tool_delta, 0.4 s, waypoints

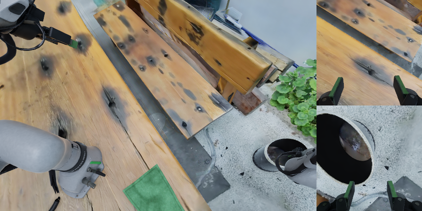R 543 1037 120, 2 100 4, -35 4 -94, 64. L -389 326 451, 18 89 41, 91 0 -40, 91. Camera 1404, -17 87 46, 98 19 0

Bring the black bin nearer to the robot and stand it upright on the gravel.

R500499498500500500501
